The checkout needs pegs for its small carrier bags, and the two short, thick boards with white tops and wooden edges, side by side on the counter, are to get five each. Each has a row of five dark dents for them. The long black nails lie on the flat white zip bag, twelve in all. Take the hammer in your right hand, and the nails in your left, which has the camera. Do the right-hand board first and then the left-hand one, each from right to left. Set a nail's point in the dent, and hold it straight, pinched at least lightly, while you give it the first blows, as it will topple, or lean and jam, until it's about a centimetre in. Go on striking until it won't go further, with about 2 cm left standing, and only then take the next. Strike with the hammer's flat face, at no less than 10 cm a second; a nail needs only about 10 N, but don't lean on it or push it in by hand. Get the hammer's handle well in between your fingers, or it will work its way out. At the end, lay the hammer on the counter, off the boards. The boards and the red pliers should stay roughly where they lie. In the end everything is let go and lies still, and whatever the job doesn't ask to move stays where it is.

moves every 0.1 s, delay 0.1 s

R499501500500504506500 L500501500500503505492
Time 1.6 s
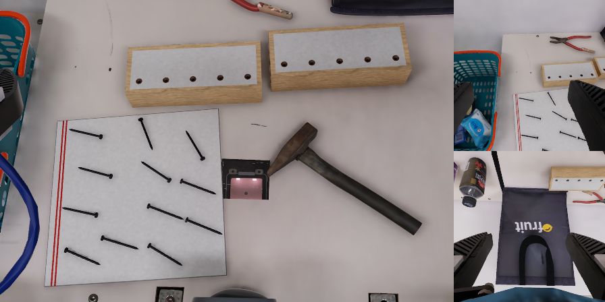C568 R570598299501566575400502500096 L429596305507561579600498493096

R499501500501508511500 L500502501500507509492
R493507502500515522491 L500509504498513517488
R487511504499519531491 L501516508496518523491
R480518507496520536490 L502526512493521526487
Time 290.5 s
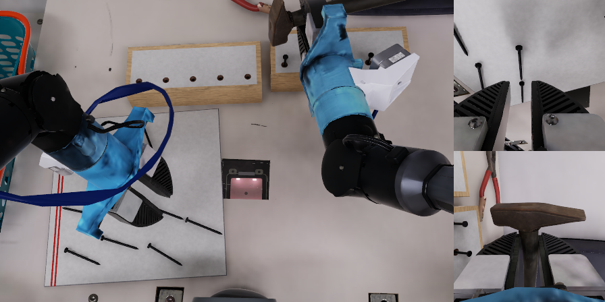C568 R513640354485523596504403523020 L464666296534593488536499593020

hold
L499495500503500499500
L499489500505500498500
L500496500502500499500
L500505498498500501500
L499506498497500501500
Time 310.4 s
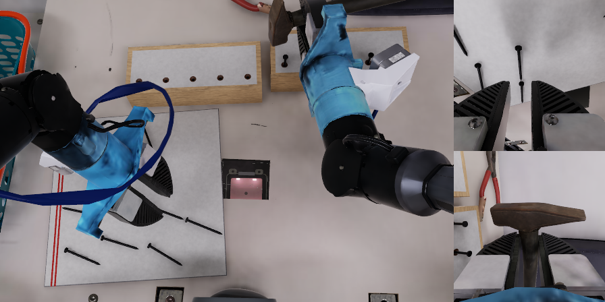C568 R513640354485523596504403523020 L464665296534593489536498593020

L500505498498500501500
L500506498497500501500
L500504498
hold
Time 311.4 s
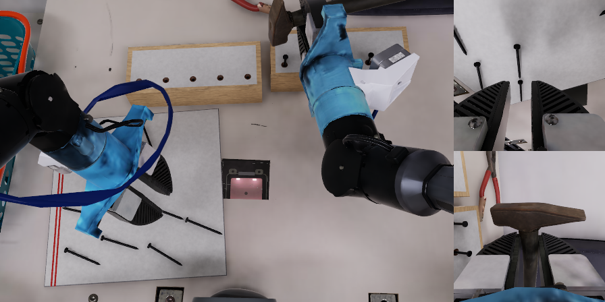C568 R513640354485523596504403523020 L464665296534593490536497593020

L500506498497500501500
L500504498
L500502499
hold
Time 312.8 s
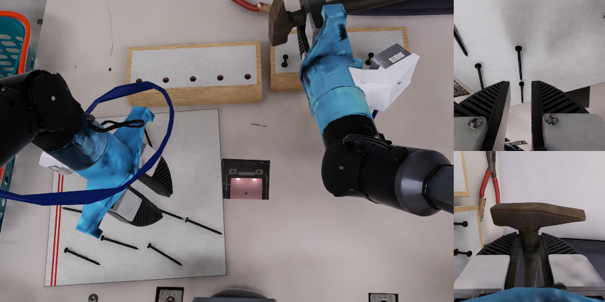C568 R513640354485523596504403523020 L464666296534593488536499593020

L500495500503500499500
L500489500505500498500
L500495500502500499500
L500504499498500500500
L500506498497500501500
L500505498
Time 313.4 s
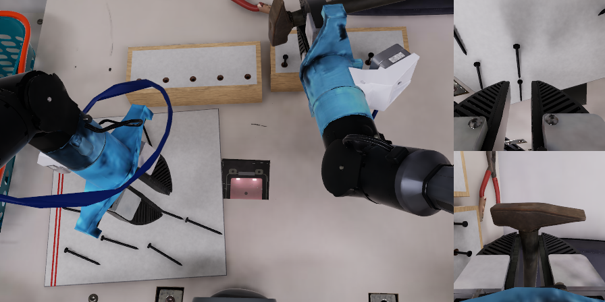C568 R513640354485523596504403523020 L464665296534593490536497593020

hold
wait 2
L500495500502500499500
L500489500505500498500
L500496500502500499500
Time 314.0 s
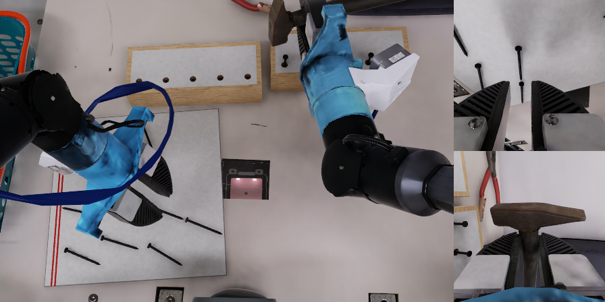C568 R513640354485523596504403523020 L464665296534593489536498593020

L500504499498500500500
L500506498497500501500
L500504498
hold
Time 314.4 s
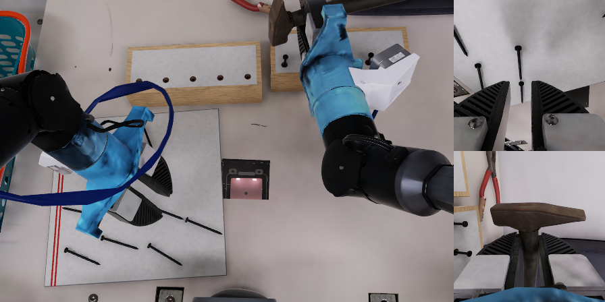C568 R513640354485523596504403523020 L464666296534593489536499593020

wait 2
L500495500502500499500
L500489500505500498500
L500496500502500499500
L500504499498500500500
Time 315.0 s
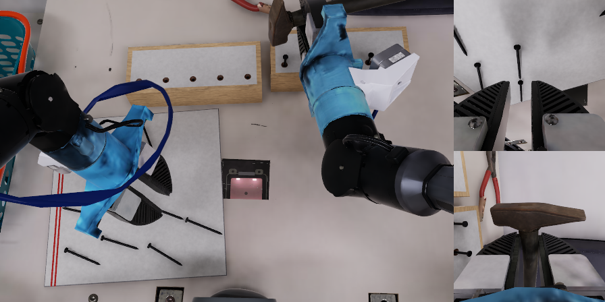C568 R513640354485523596504403523020 L464665296534594490536497593020

L500506498497500500500
L500504498
hold
hold
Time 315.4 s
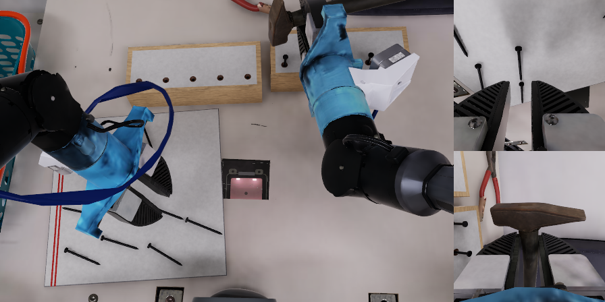C568 R513640354485523596504403523020 L464666296534594489536499593020

hold
L501495500502500499500
L501490500505500498500
L501496499502500499500
L501504499498500500500
L501505499497500500500
L501504499
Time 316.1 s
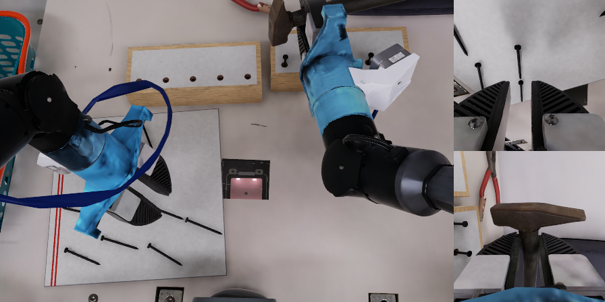C568 R513640354485523596504403523020 L464665296534594489536498593020

hold
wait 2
L501494501503499499500
L501488501505499498500
L501495500502499499500
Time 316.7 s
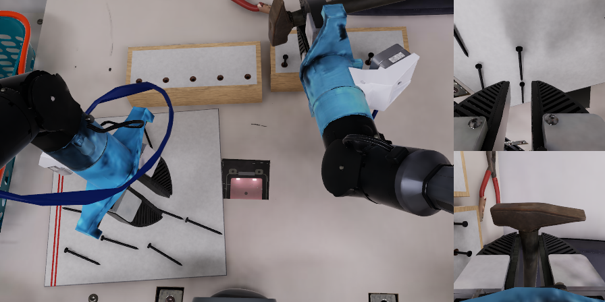C568 R513640354485523596504403523020 L464665296534593489536498593020

L500504499498499501500
L500506498497500501500
L500504499
hold
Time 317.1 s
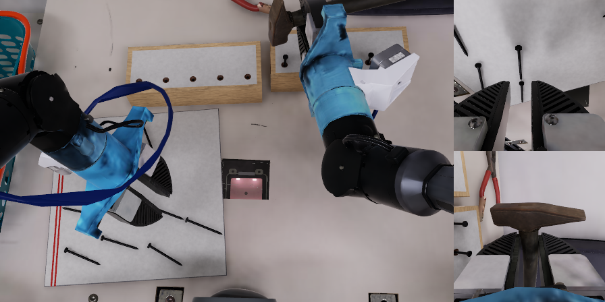C568 R513640354485523596504403523020 L464666296534593488536499593020

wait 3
L500494500503500499500
L500489501506500499500
L500495500502500500500
L500504499498500501500
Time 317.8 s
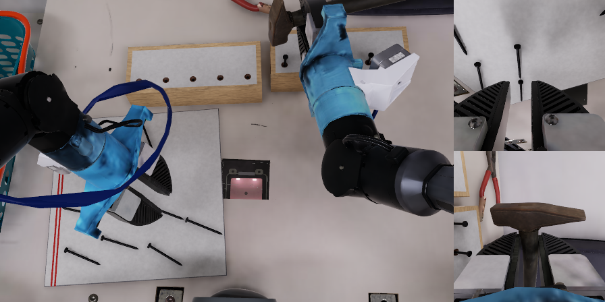C568 R513640354485523596504403523020 L464665296534593490536496593020

L499506499497500501500
L499504499
hold
hold
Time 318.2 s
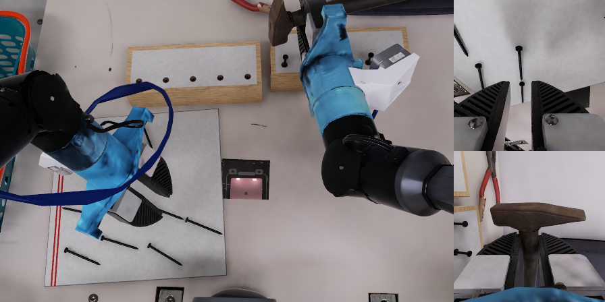C568 R513640354485523596504403523020 L464666296534593488536499593020

hold
L500495500503500499500
L500489501505500499500
L500496500502500500500
L500504499498500501500
L499506499
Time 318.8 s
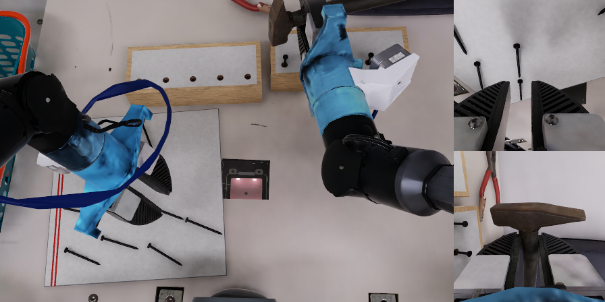C568 R513640354485523596504403523020 L464665296534593490536497593020

L499504499
hold
hold
hold
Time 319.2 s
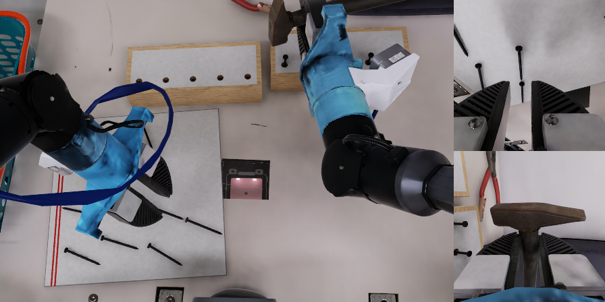C568 R513640354485523596504403523020 L464666296534593488536499593020

L500495501503500499500
L500489501505500499500
L500496501502500500500
L500504500498500500500
L499505499
L500503499
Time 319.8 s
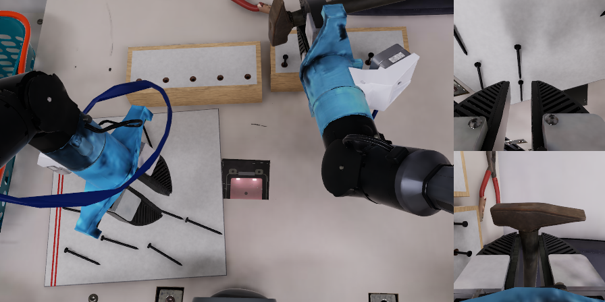C568 R513640354485523596504403523020 L464665296534593489536498593020

L500501500
hold
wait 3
L501494500503500499500
L501489500505500499500
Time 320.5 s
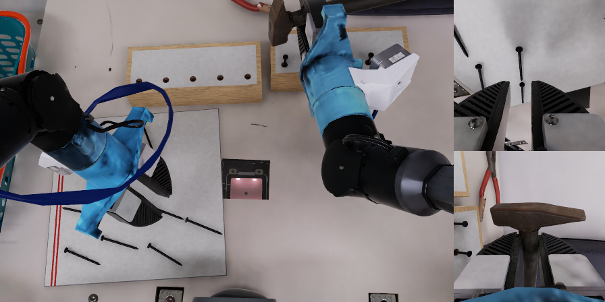C568 R513640354485523596504403523020 L464666296534593488536499593020

L501495500502500500500
L500504499498500501500
L500505499
L500504499
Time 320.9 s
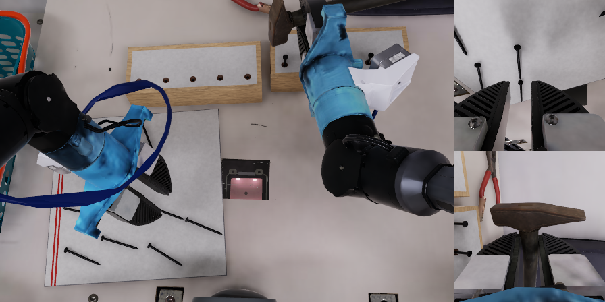C568 R513640354485523596504403523020 L464665296534593489536498593020

hold
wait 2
L500494500503500499500
L500489501505500499500
L500495500502500499500
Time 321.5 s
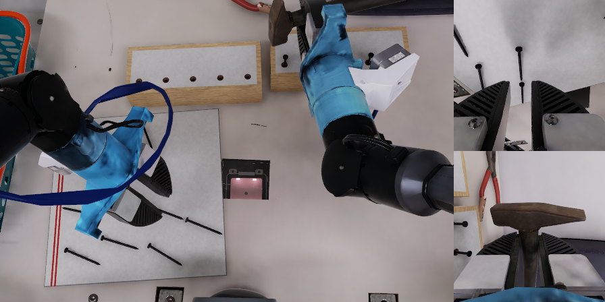C568 R513640354485523596504403523020 L464665296534593489536498593020

L500504499498500501500
L500505499497500501500
L500504499
hold
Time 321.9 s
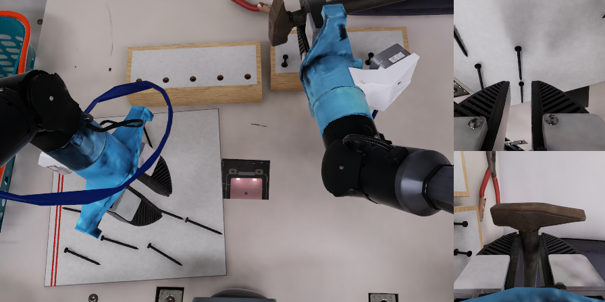C568 R513640354485523596504403523020 L464666296534593489536498593020

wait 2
L500494500503500499500
L500489500505500499500
L500495500502500499500
L500504499498500501500
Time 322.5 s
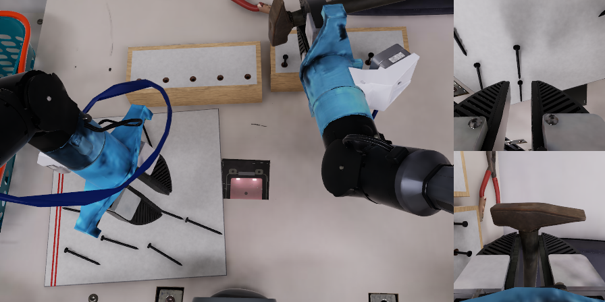C568 R513640354485523596504403523020 L464665296534593490536497593020

L500506498497500501500
L500504498
hold
hold
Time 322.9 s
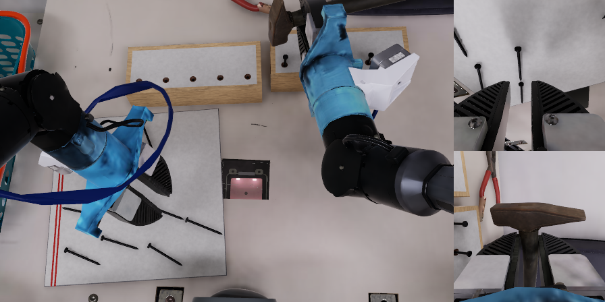C568 R513640354485523596504403523020 L464666296534593488536499593020

hold
L500495500502500499500
L500490500505500499500
L500496499502500500500
L500504499498500501500
L500506498497500501500
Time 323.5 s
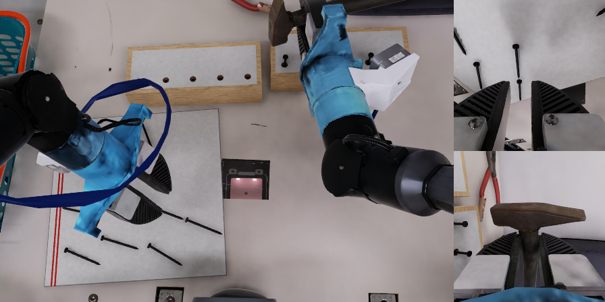C568 R513640354485523596504403523020 L464665296534593490535497593020

L500504498
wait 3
L500495500503501499500
L500490500505501498500
L500496500502501499500
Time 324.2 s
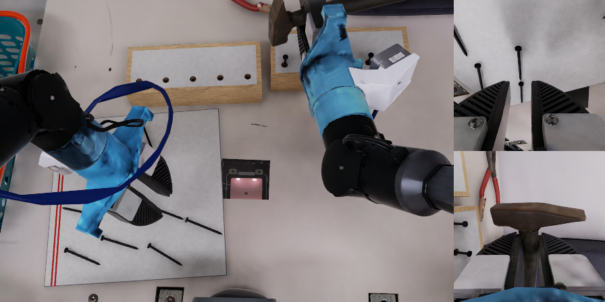C568 R513640354485523596504403523020 L464665296534593489535498594020

L499504499498500501500
L499506498
L500504498
hold
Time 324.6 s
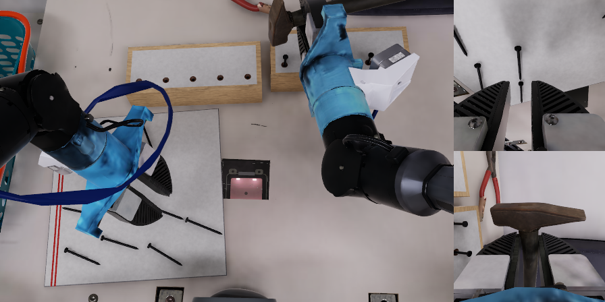C568 R513640354485523596504403523020 L464666296534593489535499594020

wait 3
L499495500503500499500
L499490501505500498500
L499496500502500499500
L499505499498500500500
L499506498497500501500
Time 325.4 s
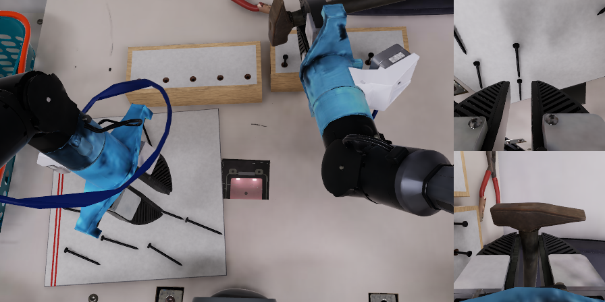C568 R513640354485523596504403523020 L464665296534593490535497593020

L499504499
hold
hold
hold
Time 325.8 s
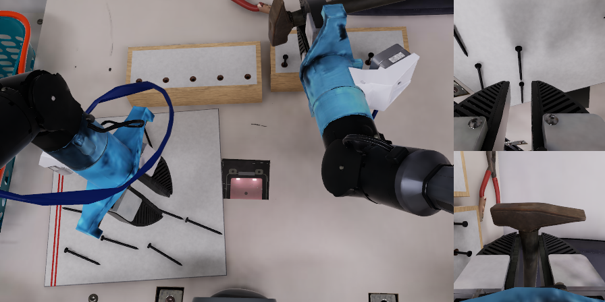C568 R513640354485523596504403523020 L464666296534593488536499593020

hold
L500495500503500499500
L500489501506500498500
L500495500502500499500
L499505499498500500500
L499507498497500501500
L500505498
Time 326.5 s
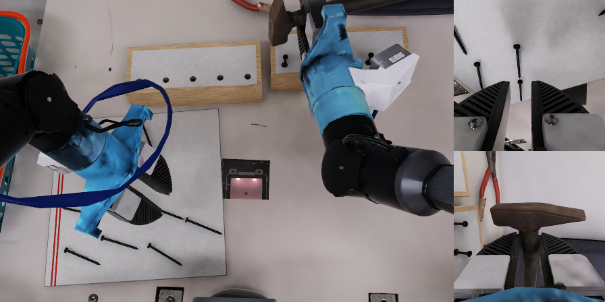C568 R513640354485523596504403523020 L464665296534593489536498593020

L500501499
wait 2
L500495500502500499500
L500490501505500498500
L500496500502500499500
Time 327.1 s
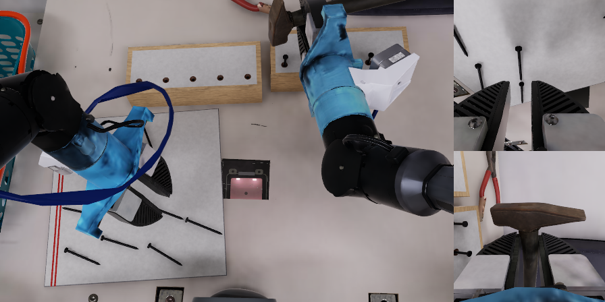C568 R513640354485523596504403523020 L464665296534594489536498593020

L500504499498500500500
L500506498
L500504499
hold
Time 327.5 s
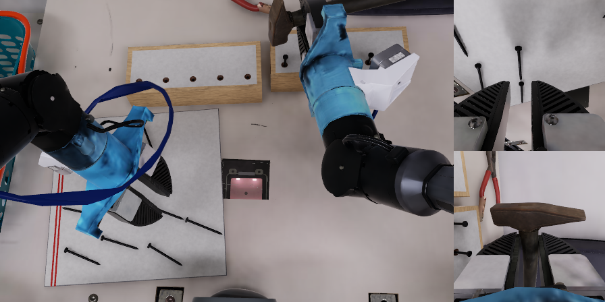C568 R513640354485523596504403523020 L464666296534594489536499593020

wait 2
L500494500503500499500
L500489500505500498500
L500495500502500499500
L500504499498500500500
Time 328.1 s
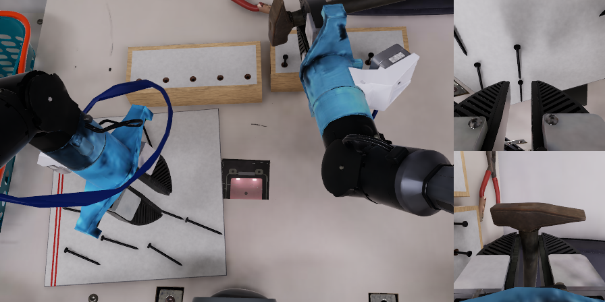C568 R513640354485523596504403523020 L464665296534594490536497593020

L500506498497500500500
L500504498
hold
hold
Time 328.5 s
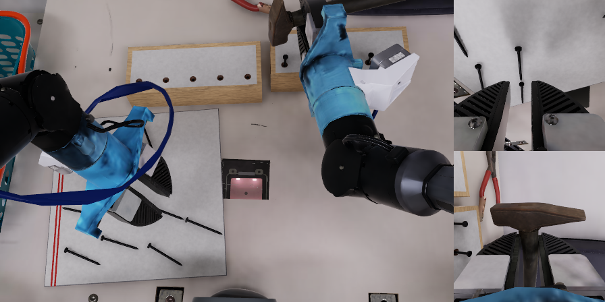C568 R513640354485523596504403523020 L464666296534594488536498593020

hold
L500495500502499499500
L501490500505499499500
L500496499502500499500
L500504499497500500500
L500506498497500501500
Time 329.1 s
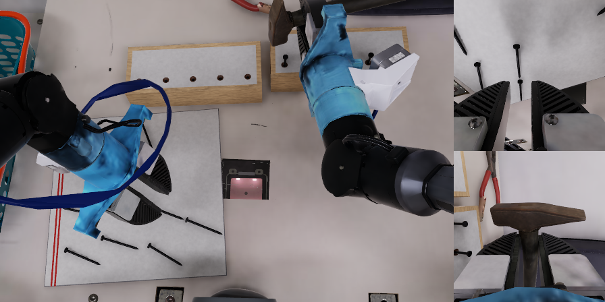C568 R513640354485523596504403523020 L464664296534593491536496593020

L500504498
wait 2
L501495500502500499500
L501489501505499499500
L500495500502499499500
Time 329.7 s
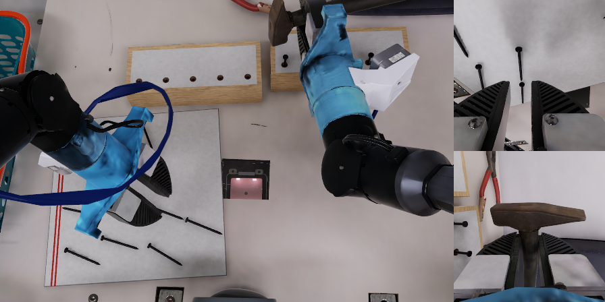C568 R513640354485523596504403523020 L464665296534593489536498593020

L500504499498499500500
L500506498497500501500
L500504498
hold
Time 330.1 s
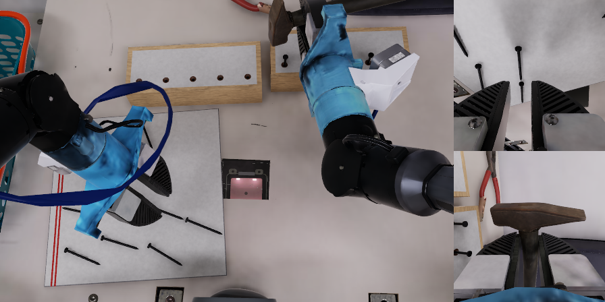C568 R513640354485523596504403523020 L464666296534593489536498593020

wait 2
L500495500502500499500
L500490500505500499500
L501496500502500499500
L500504499498500500500
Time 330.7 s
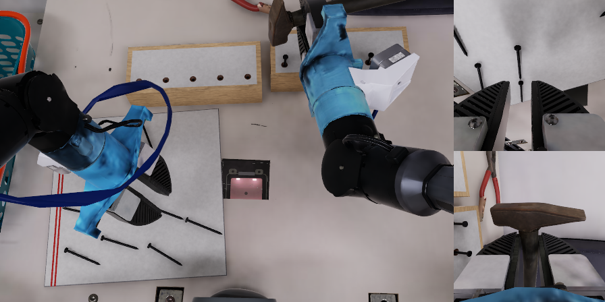C568 R513640354485523596504403523020 L464665296534593490536497593020

L500506499497500501500
L500504499
hold
hold
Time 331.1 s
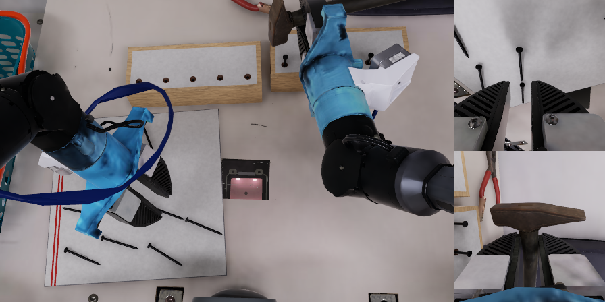C568 R513640354485523596504403523020 L464666296534593488536499593020

hold
L500494501503499499500
L500489501506499498500
L500495500502499499500
L500504499498500501500
L500506499497500501500
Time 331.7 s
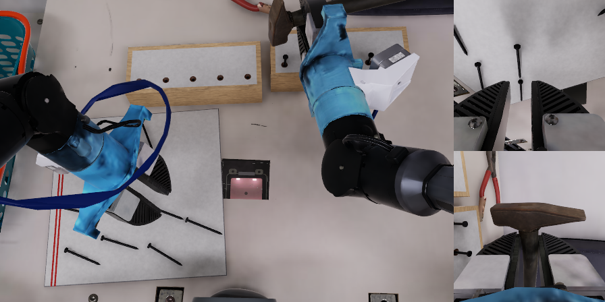C568 R513640354485523596504403523020 L464665296534593490536496593020

L500504499
hold
hold
hold
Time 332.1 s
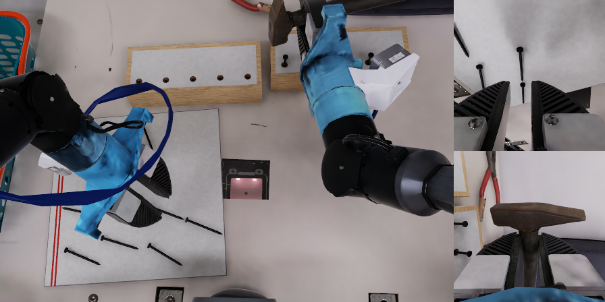C568 R513640354485523596504403523020 L464666295534593488536499593020

L500494501503499499500
L500489501506499498500
L501495501502499499500
L500504500498500501500
L500506499497500501500
L500504500
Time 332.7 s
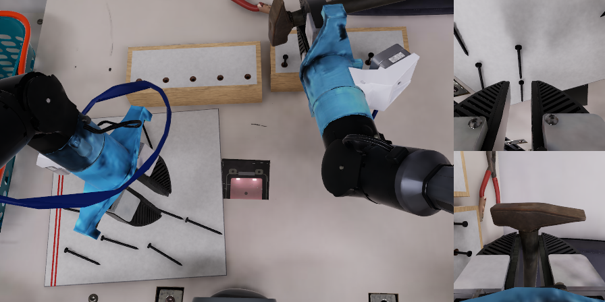C568 R513640354485523596504403523020 L464665296534593489536498593020

hold
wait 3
L501494501503500499500
L501489501506500498500
L500495500502500499500
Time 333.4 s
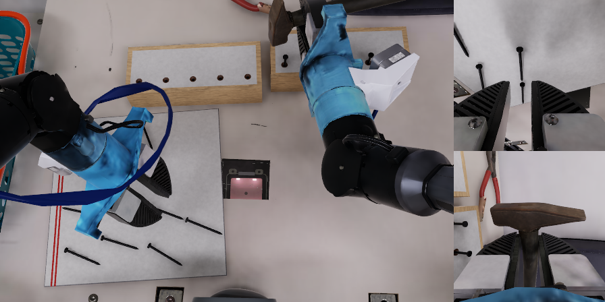C568 R513640354485523596504403523020 L464666296534593488536499593020

L500504499498500500500
L500506498497500501500
L500504499
hold
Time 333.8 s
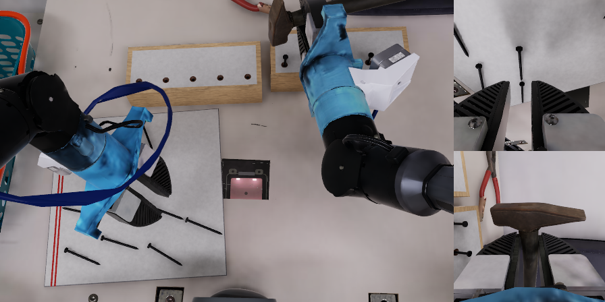C568 R513640354485523596504403523020 L464666296534593489536498593020

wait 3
L500495500503500499500
L500490500505500498500
L500496500502500499500
L500505498498500501500
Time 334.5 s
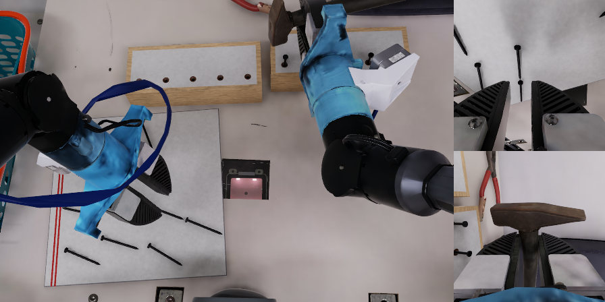C568 R513640354485523596504403523020 L464665296534593490535497593020

L500506498497500501500
L500504498
hold
hold
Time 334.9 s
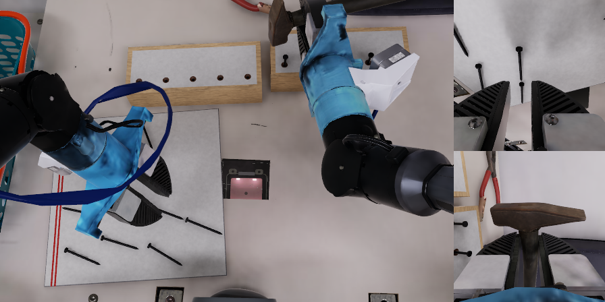C568 R513640354485523596504403523020 L464666296534593488535499594020

hold
L500495500503501499500
L500490500506501498500
L500496500502501499500
L500505499498500500500
L500507498497501501500
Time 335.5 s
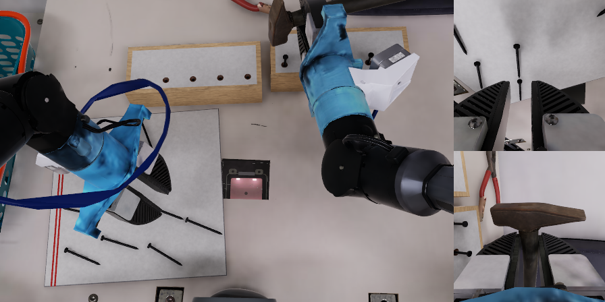C568 R513640354485523596504403523020 L464665296534593490535497594020

L500504498
hold
hold
hold
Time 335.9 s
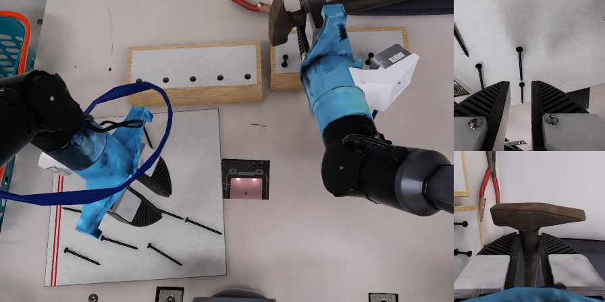C568 R513640354485523596504403523020 L464666296534593488535499594020

L500495500503501499500
L500489500506501498500
L500496500502500499500
L500504499498500500500
L500507498497500501500
L500505498
